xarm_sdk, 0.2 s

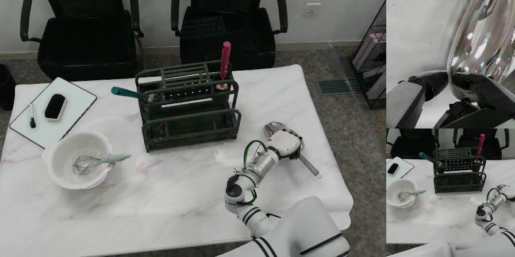R 103 -391 40, -31 -27 -91, -23 -91 35, 3, tips 30 78 155, 28 105 162, 8 89 98, -11 88 90, -30 88 85. Camera 135 215 1081, 25 -45 -86, -88 -48 0
arm.set_servo_cartesian([103.1, -390.5, 40.3, 159.2, 12.5, -18.9])
arm.set_gripper_position(24)
arm.move_thumb(29.8, 77.8, 155.3)
arm.move_index(27.8, 105.4, 162.0)
arm.move_middle(8.3, 88.8, 97.9)
arm.move_ring(-10.9, 87.7, 89.6)
arm.move_little(-30.0, 87.7, 84.7)

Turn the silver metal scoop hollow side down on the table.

arm.set_servo_cartesian([103.5, -390.9, 67.0, 159.1, 12.6, -18.9])
arm.set_gripper_position(0)
